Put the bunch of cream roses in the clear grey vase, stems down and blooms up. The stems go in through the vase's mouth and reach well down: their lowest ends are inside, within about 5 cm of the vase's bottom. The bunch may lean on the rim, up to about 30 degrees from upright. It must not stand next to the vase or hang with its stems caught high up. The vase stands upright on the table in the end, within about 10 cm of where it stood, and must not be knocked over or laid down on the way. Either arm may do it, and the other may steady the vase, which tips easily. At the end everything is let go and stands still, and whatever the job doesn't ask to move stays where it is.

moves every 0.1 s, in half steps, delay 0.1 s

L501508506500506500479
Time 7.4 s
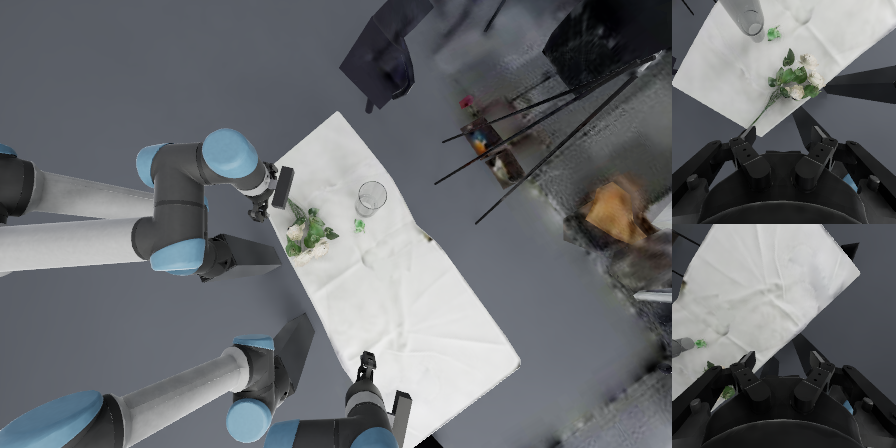C581 R512670182502600499473499404085 L452673295498600498478498403085

L503514509500514500479
L505536521500528500479
L509556530501542498490
L511594541501558498493
L514622548501570498500
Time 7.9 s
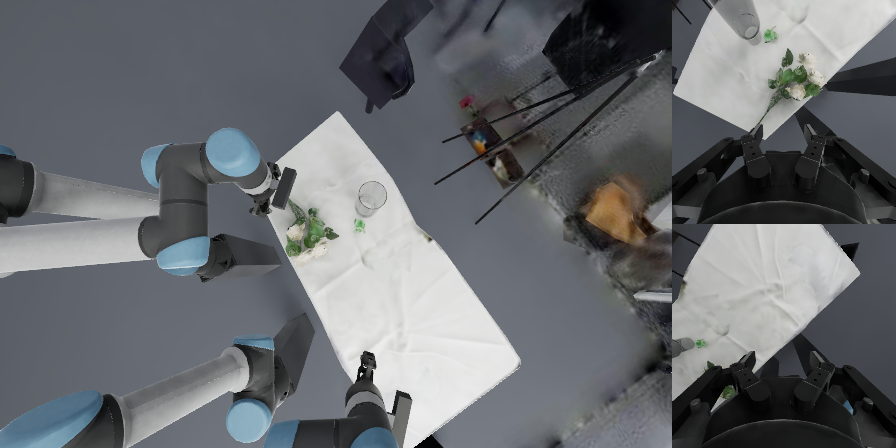C581 R512670182502600499473499404085 L454677297499600498465498406064

L514656551501578498500
L513680552501584498500
L509688544501578498500
L504686537501574498500
L499668526502554501500
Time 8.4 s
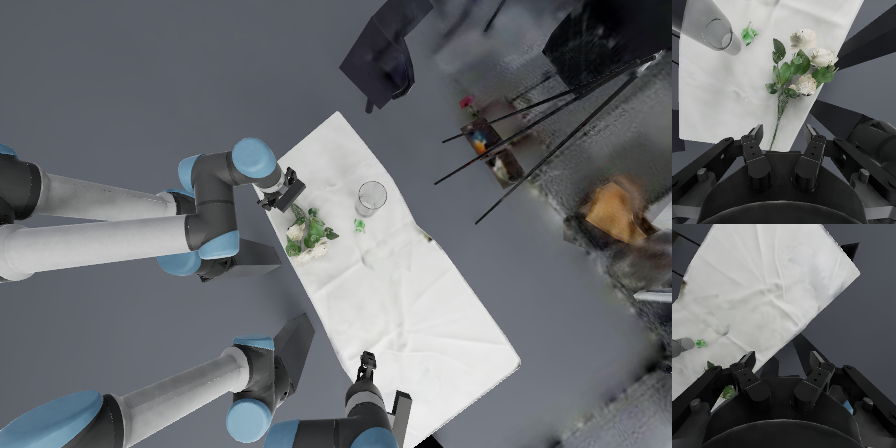C581 R512670182502600499473499404085 L457700304500600499431500428064

L496648517502538501500
L493616510501522503500
L494590506501512503500
L493562503499506502500
L493540503
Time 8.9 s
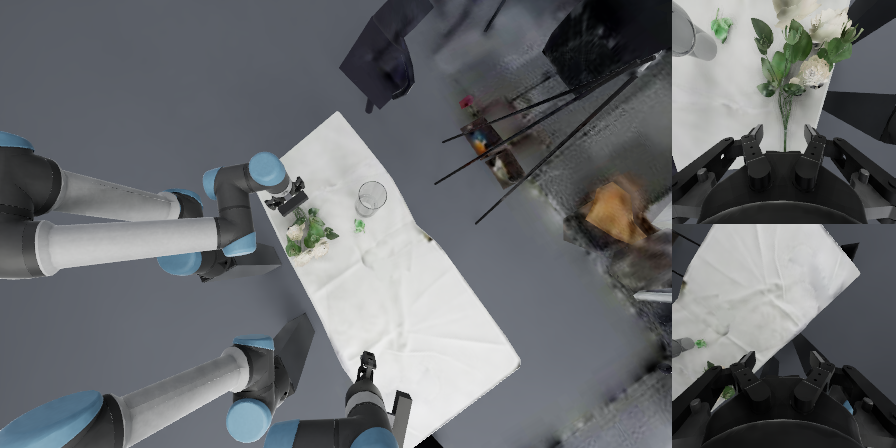C581 R512670182502600499473499404085 L457718306500600500420500440064

L493524500
L493514500
L493510500
L493508500
L493506500
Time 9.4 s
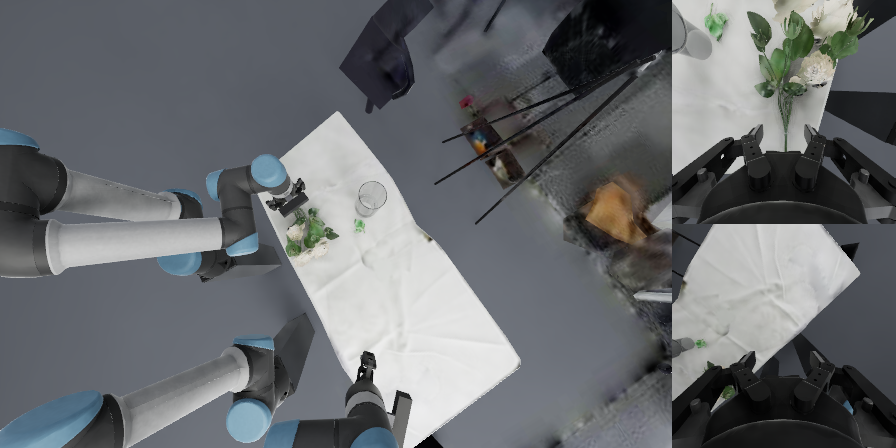C581 R512670182502600499473499404085 L457721306500600500420500440064

L496504499
hold
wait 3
L502510497
L507520493
L511544488
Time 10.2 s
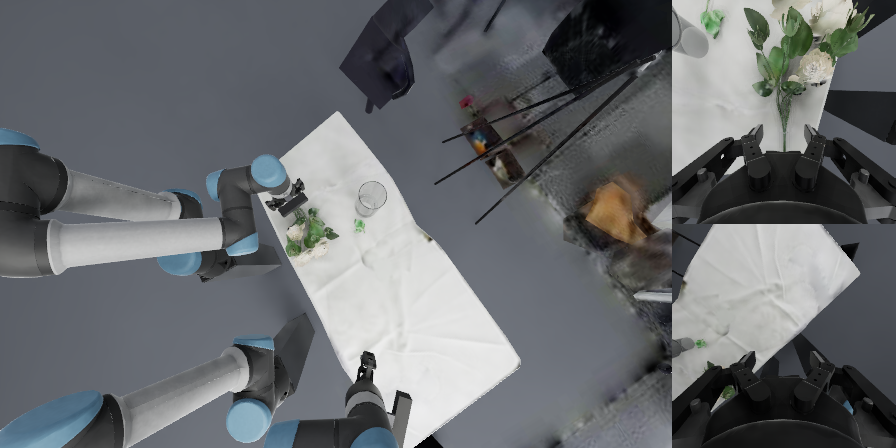C581 R512670182502600499473499404085 L456722306500600499420499440064

L514564486503502499500
L516586484
L514604486
L511606488
L508604491
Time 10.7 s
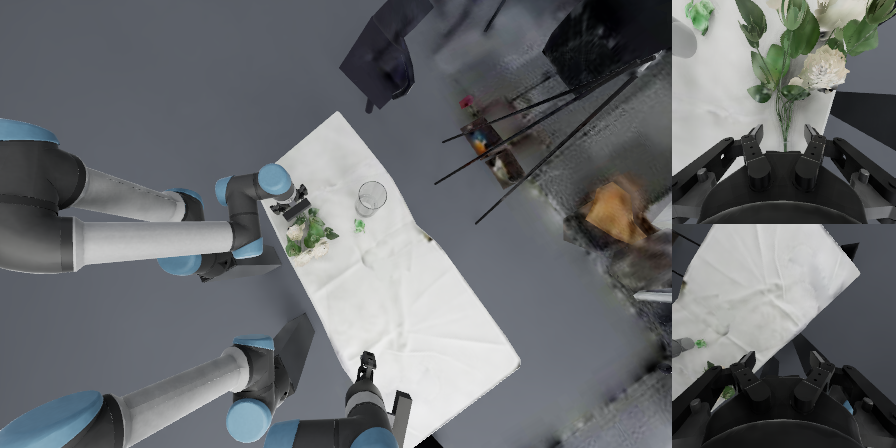C581 R512670182502600499473499404085 L458733304500600500420500441064

L504590493
L502578497
L501562498
L501550498
L503532499
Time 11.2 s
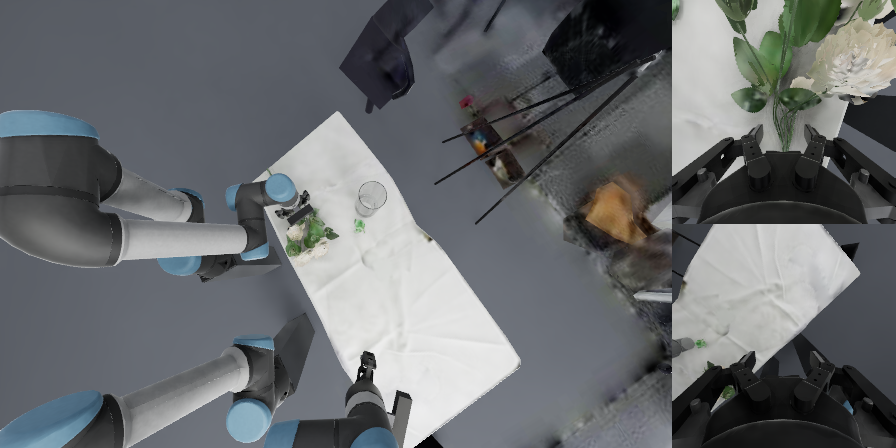C581 R512670182502600499473499404085 L458746304500600500420500441064

L503520499
L503510499
L502504501
hold
hold
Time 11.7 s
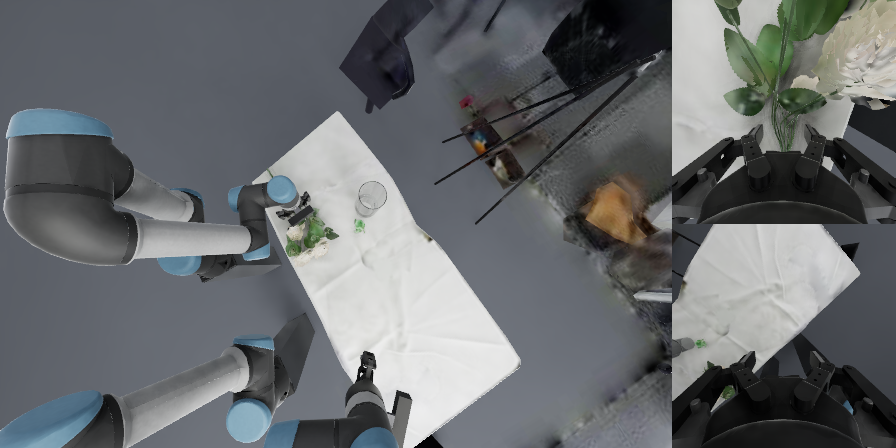C581 R512670182502600499473499404085 L459748304500600500420500441064

hold
L503500499500500500460
L501500498500500500460
L501500498500500500460
hold
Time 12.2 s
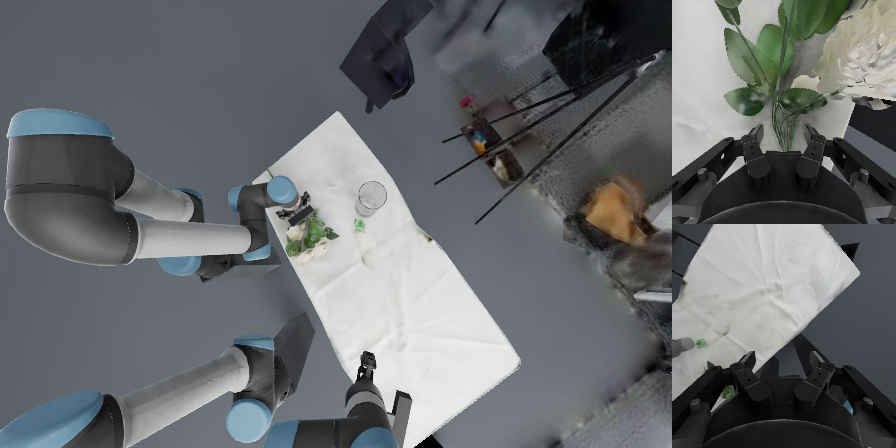C581 R512670182502600499473499404085 L459748304500600501419500441049

L500498500500500500460
L500498500500500500465
L500498500500500500468
L500498500500500500468
R503502507501498498500 L500490500500500500468
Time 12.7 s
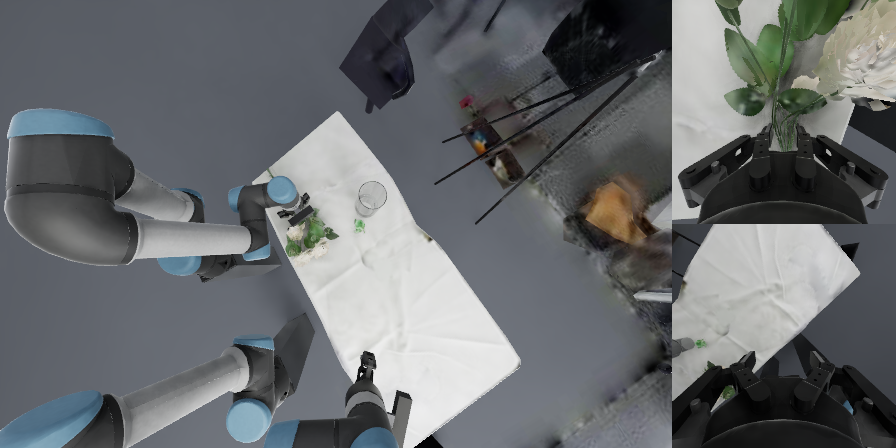C581 R512670182502600499473499404085 L459748303500600501419500441032

R504504515501494498500 L500482500
R515512539505486496500 L502460501
R522520561509480494500 L504442501
R531528586514470490500 L507414500496496492490
R536534604518462488500 L510390499493494486490
R544542628520452485500 L516360501488490478490
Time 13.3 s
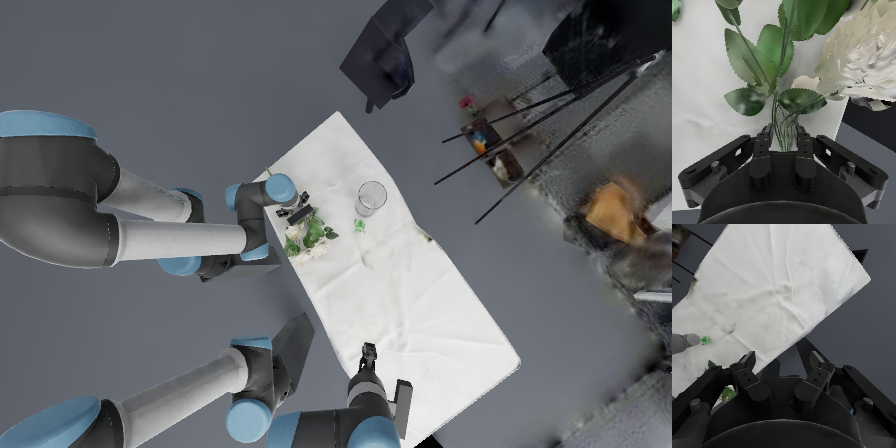C581 R515673190505600503482504402085 L459741303501600500420500440032

R549548646524446482500 L522336500484486470490
R554552664526438479500 L531312501479482459490
R557556676530432477500 L536296500475478452490
R559558684531426475500 L546284500474476446490
R557560691535420473500 L552278501470474444490
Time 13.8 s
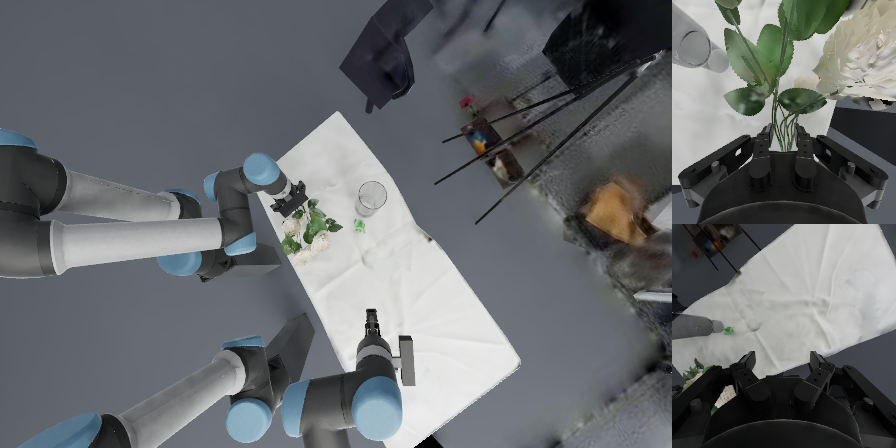C581 R524680213512597519514517402085 L463715303519598491426508433032

R556562692536416471500 L562278501470474441490
R555562691537412470500 L568278503468472440490
R551562686538410468500 L578280502466472436490
R547562681540408469500 L587282503467470434490
R542558671540406469500 L594290503465470433490
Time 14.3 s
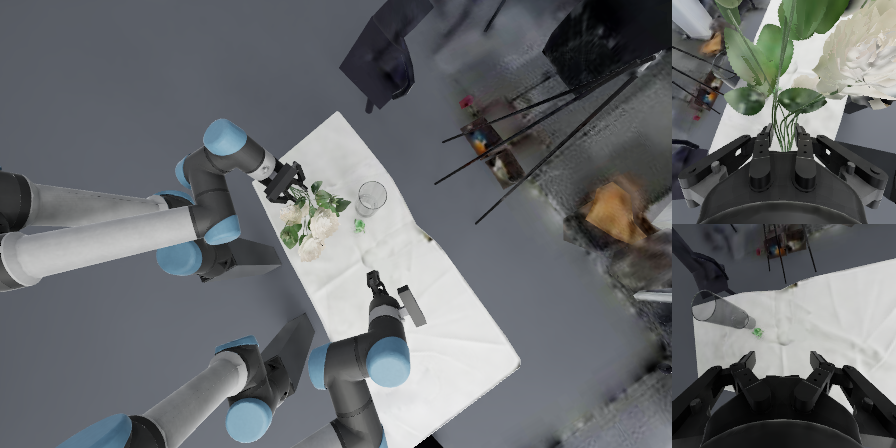C581 R532689241513589543557529423085 L473683303550585481441517421032

R540554662541406467500 L600298505465470433490
R535550649541406467500 L605312506464470432490
R530546638541406467500 L608324505464470432490
R524542622541408467500 L609340506464470432490
R520538610540410469500 L610354504464470432490
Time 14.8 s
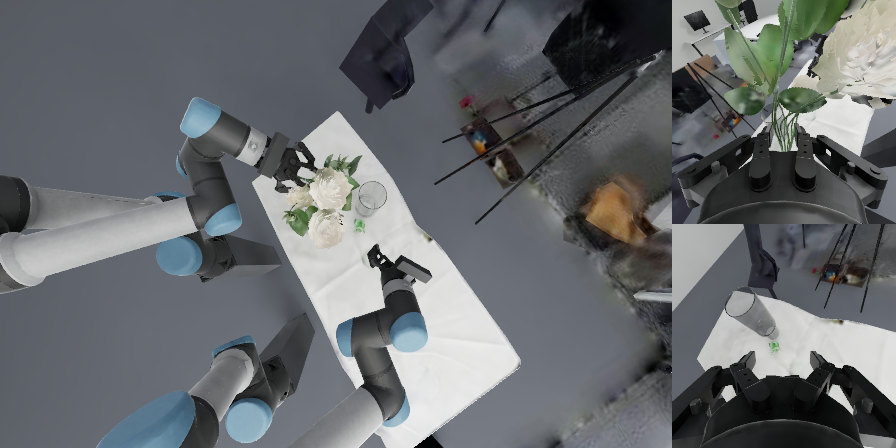C581 R538697263499577564590529466085 L489655304578558478461519410032

R514534594537414470500 L610372504467470432490
R509530583537418470500 L609386503467472432490
R505526568535424473500 L604404503465472433490
R501524559534428475500 L599418504465472433490
R499520548530434477500 L593436502466474439490
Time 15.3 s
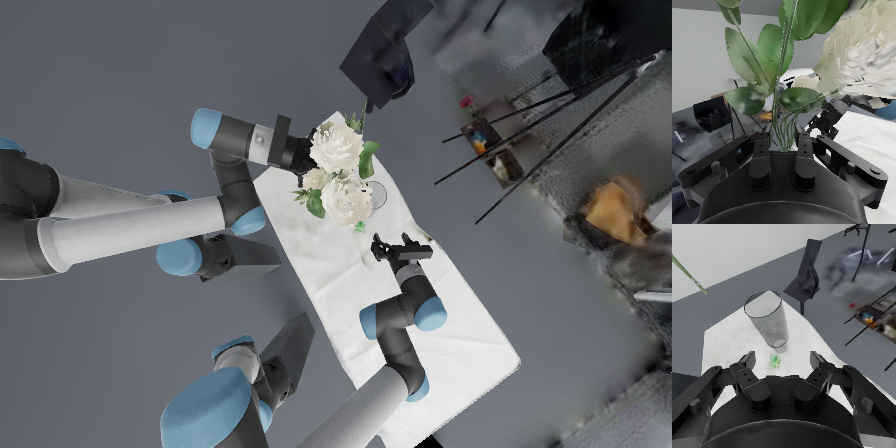C581 R539702276480565573598516512085 L505638305596524485482512402032

R496516538528440480500 L587448503470476444490
R494514530524450482500 L585464502475480452490
R494512523520456485500 L584476504477482458490
R495508518515466488500 L571492502486488471490
R497506512510474492500 L558506503491492482490
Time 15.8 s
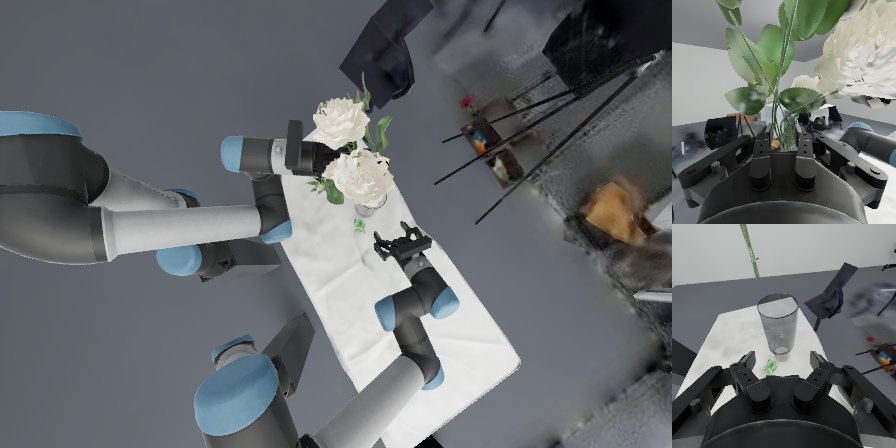C581 R539704280465559573591504540085 L518632305600497495495501400032

R497504508506484494500 L539510502495496489490
R498502506504490498500 L523508501497498493490
R499502504 L513506502
R499500504 L507502500
L504500501
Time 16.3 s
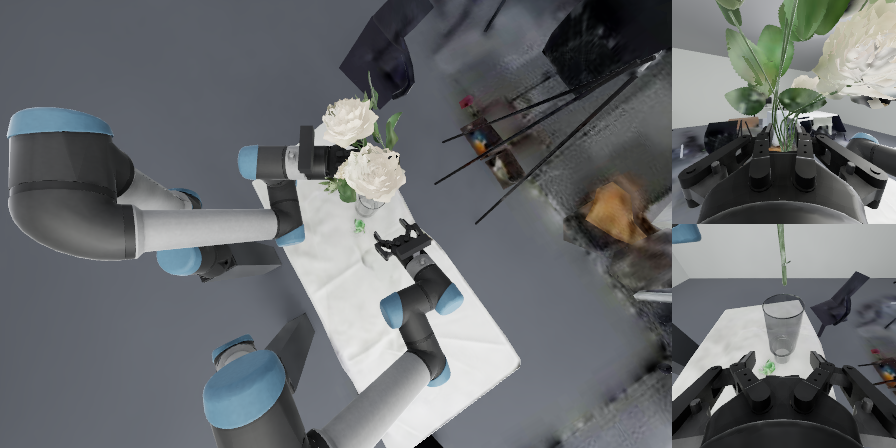C581 R539705281461557572588500547085 L523633305600493497497499400032

hold
hold
hold
hold
hold
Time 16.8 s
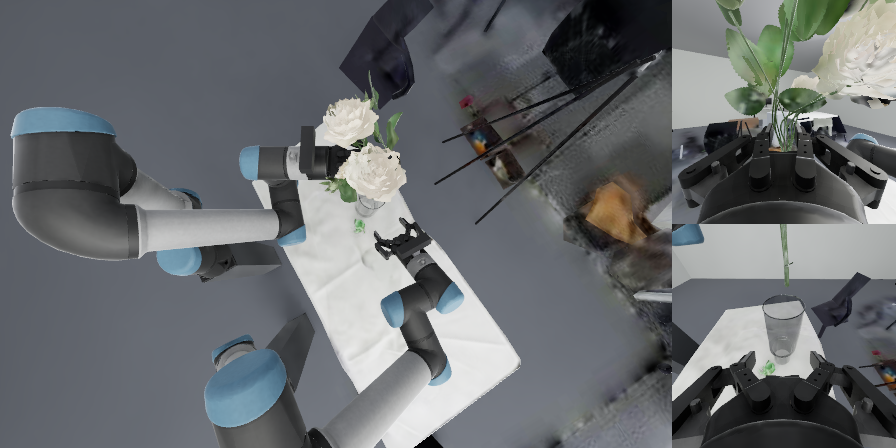C581 R539704282461557572588501547085 L523633305600492497497499400032

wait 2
R498504503 L500512500
R494508508 L500524500
R488518518 L497550501
R483526529 L497574501
R477536538 L494606501
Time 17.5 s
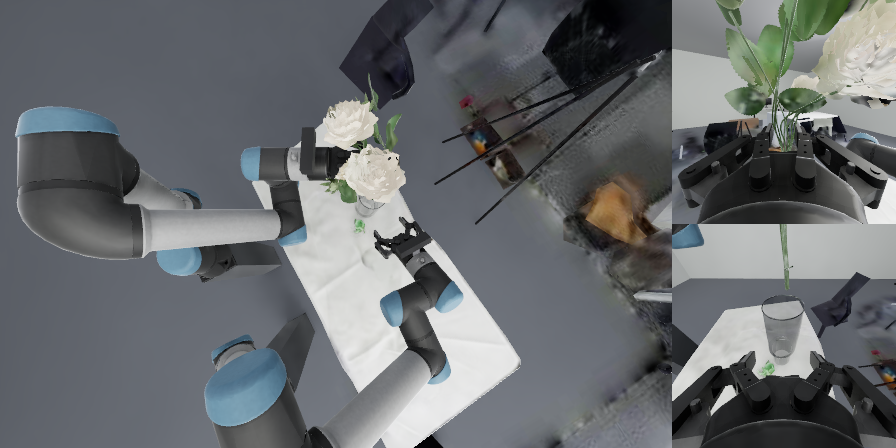C581 R538705283461557572588500547085 L523636305600492497497499400032

R473542547 L494632501502502501490
R470546552 L494654501
R468548555 L494668501
R469548554 L494676501
R467548553 L494680501
